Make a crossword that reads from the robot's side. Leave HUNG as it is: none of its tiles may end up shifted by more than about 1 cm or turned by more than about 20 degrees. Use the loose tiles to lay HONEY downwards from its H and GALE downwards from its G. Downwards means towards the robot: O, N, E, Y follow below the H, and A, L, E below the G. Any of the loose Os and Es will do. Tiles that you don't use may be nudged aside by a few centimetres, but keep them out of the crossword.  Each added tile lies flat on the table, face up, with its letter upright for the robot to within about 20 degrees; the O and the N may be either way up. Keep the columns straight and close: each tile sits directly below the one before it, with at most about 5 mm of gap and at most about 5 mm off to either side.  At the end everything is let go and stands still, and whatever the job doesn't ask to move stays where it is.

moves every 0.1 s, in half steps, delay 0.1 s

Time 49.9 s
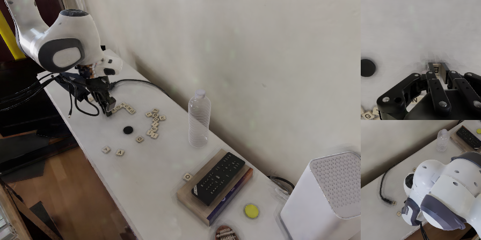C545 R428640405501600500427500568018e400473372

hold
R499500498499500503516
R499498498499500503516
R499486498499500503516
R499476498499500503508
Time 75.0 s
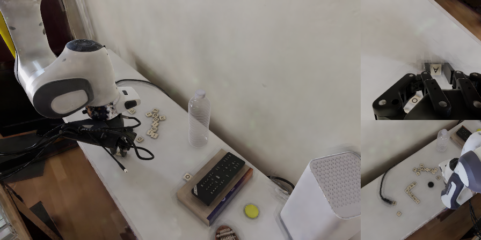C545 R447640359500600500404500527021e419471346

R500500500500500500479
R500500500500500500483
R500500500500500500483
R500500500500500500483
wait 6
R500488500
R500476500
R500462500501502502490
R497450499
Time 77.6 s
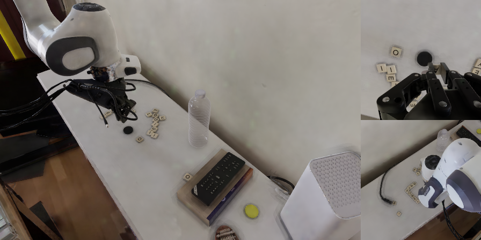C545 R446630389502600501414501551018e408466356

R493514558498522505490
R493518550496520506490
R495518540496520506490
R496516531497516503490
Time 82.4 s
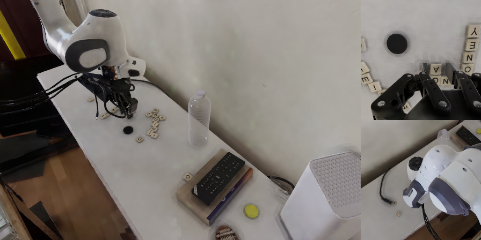C545 R446639403500600500427499569036e408475366

R523446492498512501500
R542448487496522501500
R538460486497520503500
R543472489498522505500
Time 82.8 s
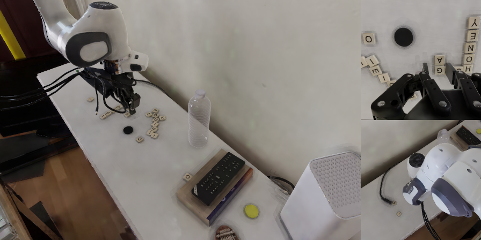C545 R451633402502600500432501573036e407472364

R540484494498524505500
R541490496499524504500
R537494497499522504500
R525498499500516506500
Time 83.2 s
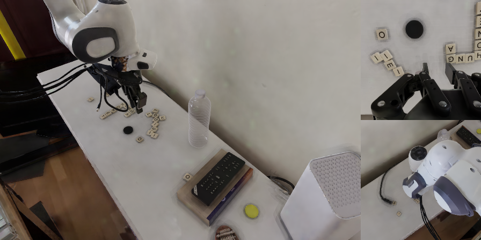C545 R458631400502600500440501580036e408471363

R521502499498516507500
R519506499498516507500
R518508502498516507500
R518510502500516506500
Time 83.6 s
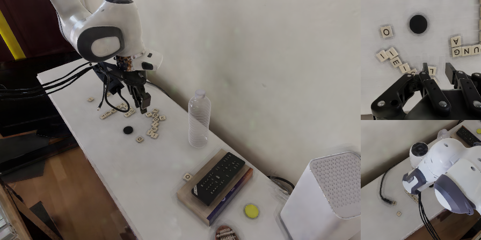C545 R461631400502600500445501583036e409472363

R516510503499514504500
R513510502499514504500
R511510502499514504500
R508508504500510506500
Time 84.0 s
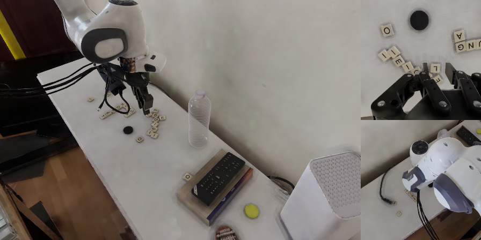C545 R463632400502600500450501586036e410473363

R503506503500508506500
R501504504500506506500
R499502503500504506500
R499500503500504506500
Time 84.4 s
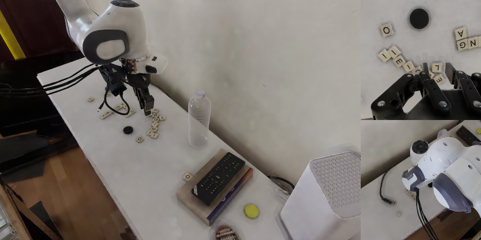C545 R464633400502600500451501587036e410474363

R499500503500504506500
R499500504
R498500505
R498502505
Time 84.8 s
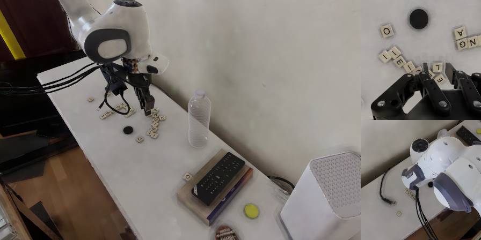C545 R464633400500600500453500588036e411474363

R497502503
hold
hold
hold
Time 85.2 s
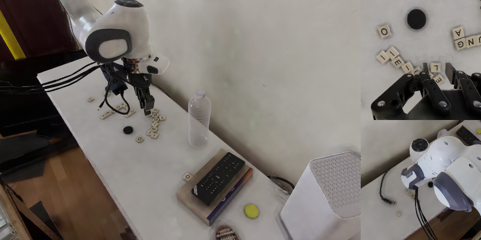C545 R463633400499600500453500588036e411475363

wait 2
R500508500
R501516502
R501518502
R501520504
R501522504
R501518504
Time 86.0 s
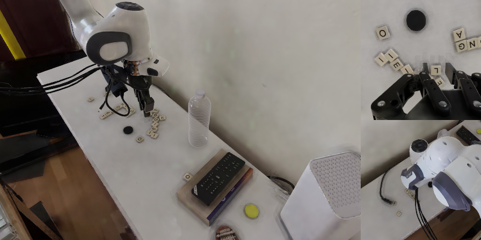C545 R463636400498600499453500588036e412476364

R503518503
R506518504
R506516504
R508514504
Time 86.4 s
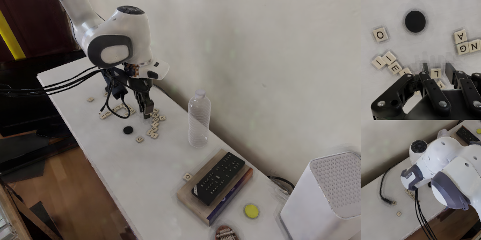C545 R462638400498600499453500588036e412478364

R508512504
R508510504
R508506504
R506504504
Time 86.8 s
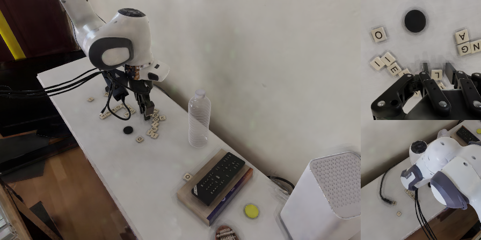C545 R462639400498600499453500588036e413479365

R506502504
R506502504
R504502501
hold
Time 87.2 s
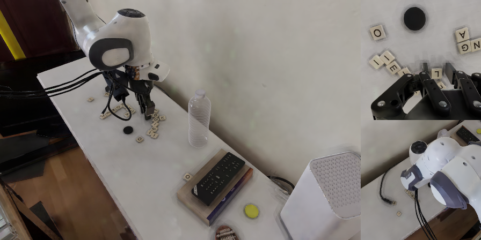C545 R463639401499600500453500588036e413479365

hold
hold
hold
hold
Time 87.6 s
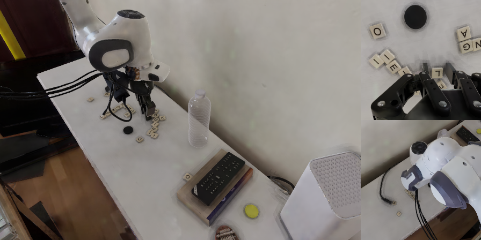C545 R464640401500600500453500588036e413479365

R497498499498500501464
R497498499498500501464
R497498499498500501467
R497498499498500501477
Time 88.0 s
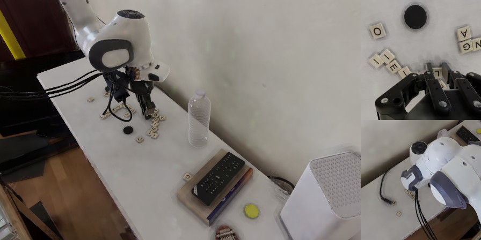C545 R464640401500600500453500588017e413479365

R497498499498500501483
R497498499498500501483
R497498499498500501483
hold
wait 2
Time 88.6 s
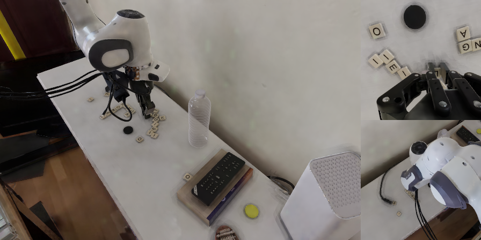C545 R463640401500600500452500588018e413479365

hold
hold
hold
R499488498
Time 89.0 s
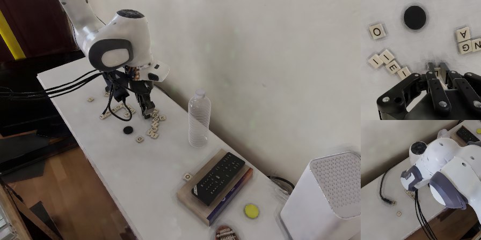C545 R463640401499600500452500588018e413479365

R500476500
R501464502502498499490
R501454502
R468456495502488499490
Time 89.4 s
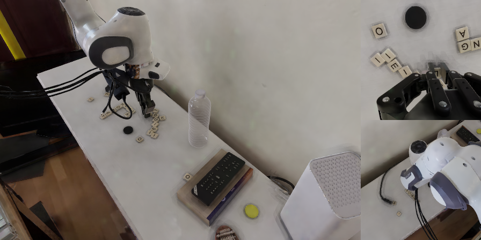C545 R464637401499600500452500588018e412477365

R438464489500478500490
R433474486499478498490
R428486488501474497490
R433492491503474497490
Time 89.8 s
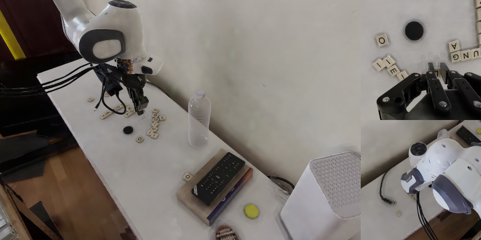C545 R455633399498600498446501584017e409473364

R439496490505474496490
R449498493505476496490
R467494497505480496490
R475496501505482496490
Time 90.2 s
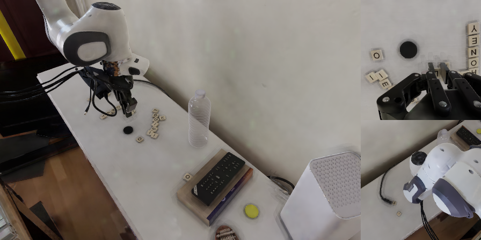C545 R446635397498600497438501578017e406471364

R481498505505482496490
R481500507507482495490
R483502506507484495490
R483502506507484495490
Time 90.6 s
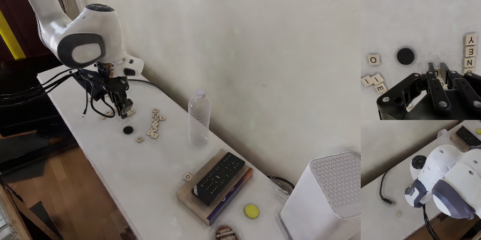C545 R443635396498600497433500574017e406470364

R489502506505486496490
R490504508505486496490
R493506509505486496490
R495506510507488495490
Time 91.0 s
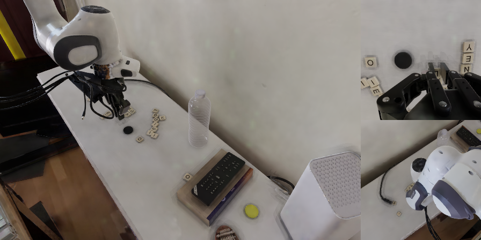C545 R441636396498600497430500571017e406470365

R500504511507490495490
R502504510505492496490
R502504512505494496490
R504504511505494496490
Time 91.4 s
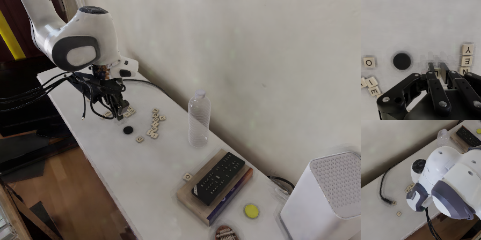C545 R440636396498600497429500570017e406470365

R504504511505494496490
R503504509505496496490
R500504506
R501504502
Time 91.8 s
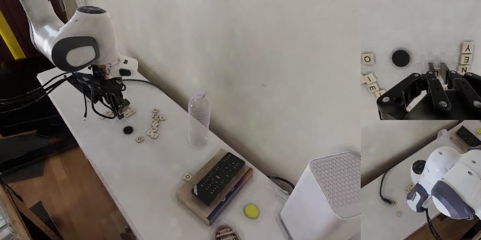C545 R441636397500600499427501569017e406471365

hold
hold
hold
hold
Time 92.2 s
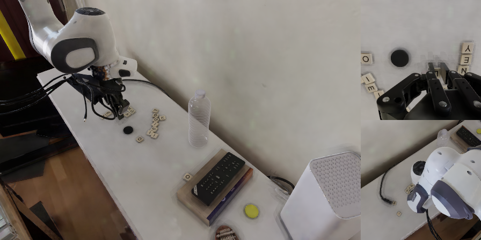C545 R441636397500600500427500568017e406471365

hold
hold
hold
hold
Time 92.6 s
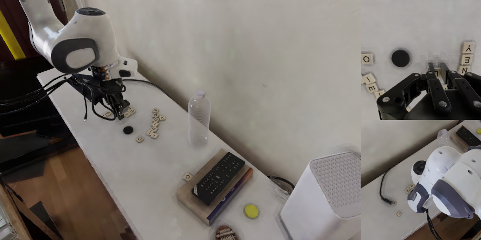C545 R441637397500600500427500568017e406471365

R501504502
R501510502
R500514500
R500516500
R501516502
R503514503
R504512505
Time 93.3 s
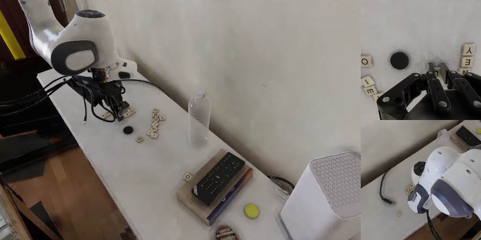C545 R440638396500600500427500568017e407472365

R506510504
R506510504
R506510504
R503508503
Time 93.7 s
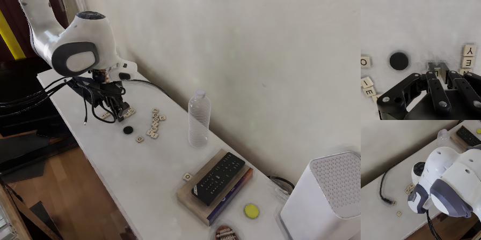C545 R440639397500600500427500568017e407473366

R503506503
R503506503
R503506503
R503504503
R503504503
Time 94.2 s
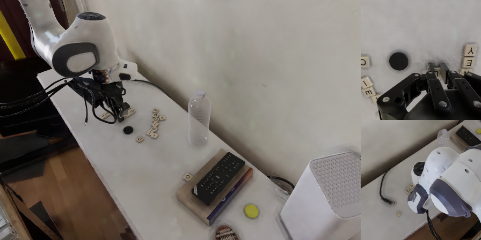C545 R440639397500600500427500568017e407473366

hold
hold
hold
hold
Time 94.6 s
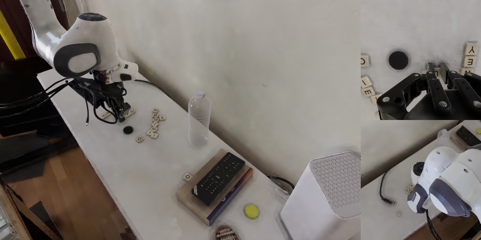C545 R441640397500600500427500568017e408474366

hold
R499500498500500500514
R499500498500500500512
R499500498500500500512
hold
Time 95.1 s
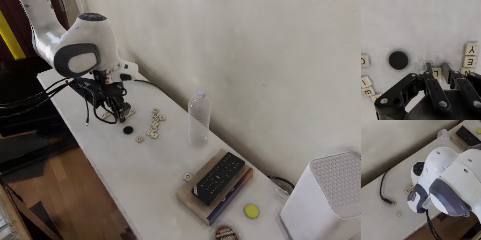C545 R441640397500600500427500568030e408474366

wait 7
R500486500
R500474500
R500460500500502500500
R497446499498504501500
R501442497499516503500
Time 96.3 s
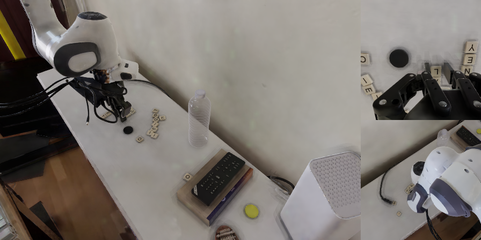C545 R442638398501600501427500568030e407473365

R503442497497530503500
R515450501497544503500
R523458504497552503500
R533470509497556503500
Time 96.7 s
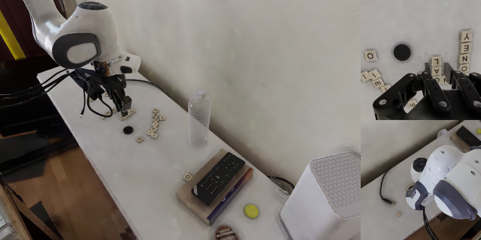C545 R445632398501600501439500579030e405469364

R540480517497556503500
R544486522497558503500
R546490526497558503500
R546496528497558503500
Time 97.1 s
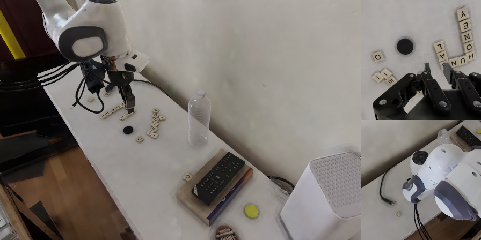C545 R452629400501600501462499592030e405469364

R547502530498558505500
R547506530498558505500
R547506530498556505500
R532506524497542503500
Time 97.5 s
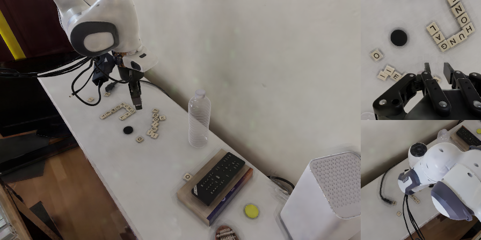C545 R460629403501600501488499599030e405471365

R528508524497542503500
R523508521497542503500
R518508521498538505500
R516508520498538505500
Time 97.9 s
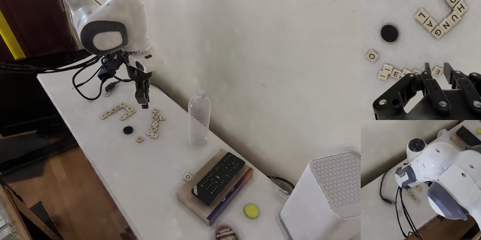C545 R465630405502600501506499600030e406473368

R513510519498540505500
R511510517498540505500
R508512516497540503500
R506514517497540503500
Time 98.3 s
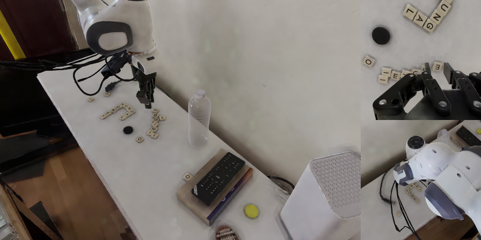C545 R467631406501600501523499597030e406476370

R501512515497534503500
R499510515498528505500
R497506514498520505500
R496502512499514504500
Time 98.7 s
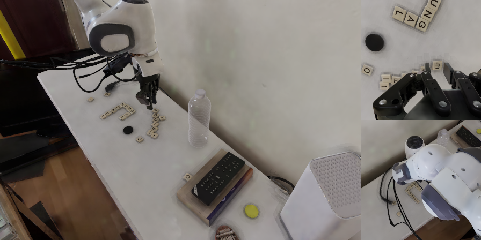C545 R468633406501600500535499594030e406477371

R495500510499510504500
R495498510499508504500
R495498510499508504500
R495498510499506503500
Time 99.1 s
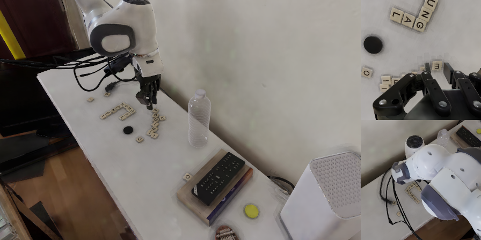C545 R468633407500600501538499593030e405478372

R496500508
R497502503
hold
hold
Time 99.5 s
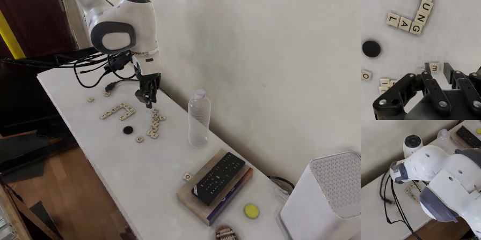C545 R468633408500600500539500592030e405478373

hold
hold
hold
hold
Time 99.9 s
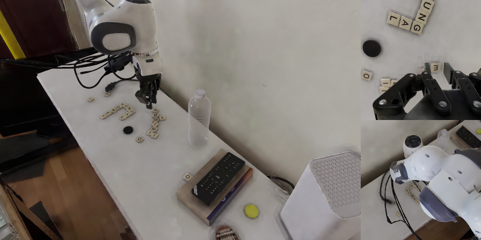C545 R468633408500600500540500592030e405479373

hold
R497508503
R498516505
R498518505
R497522510
R498522511
R498520511
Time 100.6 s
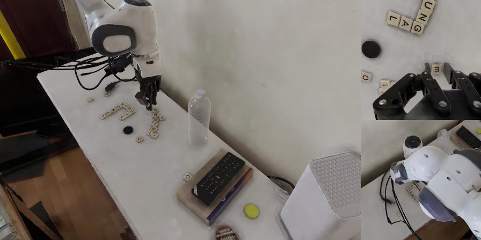C545 R468635408499600499539501592030e405480374

R500520511
R501518508
R503516508
R503514508
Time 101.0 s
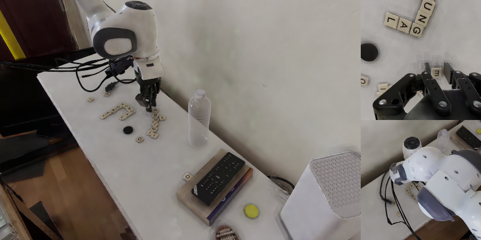C545 R467638408499600499539502592030e406482374

R502512506
R502510506
R502508506
R503506508
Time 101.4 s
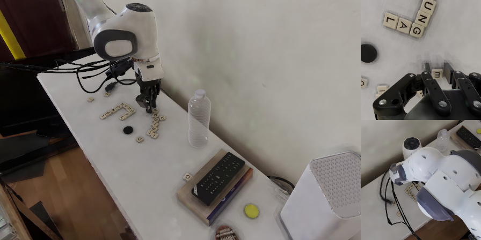C545 R467639408498600499539502592030e406483375

R505504507
R505504507
R504504505
R503504501
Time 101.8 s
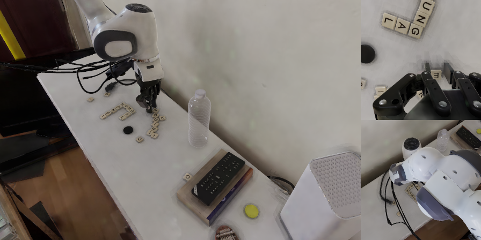C545 R467639409499600500539501592030e406483375

hold
hold
hold
hold
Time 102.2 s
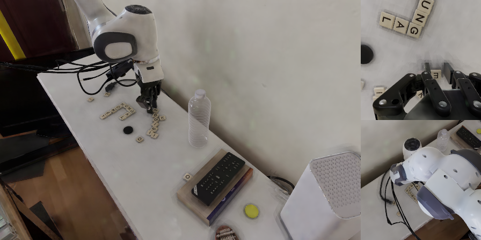C545 R468640409500600500540500592030e407484374

R500498500
R504498499
R508498497
R509498497
R509498495
R505500496
R503500497
hold
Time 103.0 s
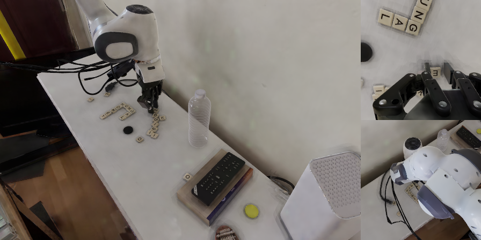C545 R469639408500600500540500591030e407484374

hold
R501500497498496501471
R501500497498498501471
R501500497498498501473
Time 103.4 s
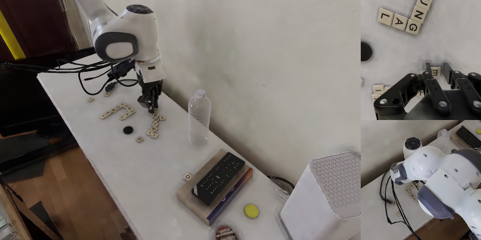C545 R469639409500600501540499592017e407484374

R501500497498498501483
R499500496498500501483
R499500496498500501483
hold
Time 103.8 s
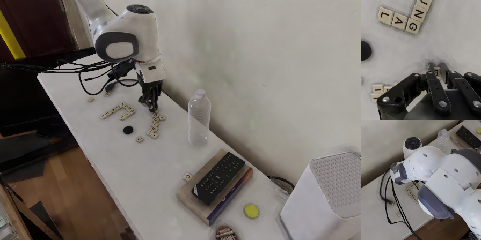C545 R469639409500600500539500592017e407484374

hold
hold
hold
hold
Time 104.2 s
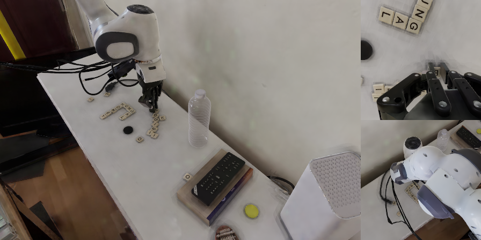C545 R469639408500600500539500592017e407484374

hold
R498490501
R498478501
R500464500500498500490
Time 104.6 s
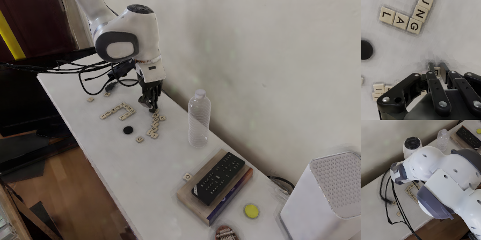C545 R469639408500600500539500592017e407483374

R498452501501496502490
R490446497501484502490
R480444492503474501490
R462452482503462501490
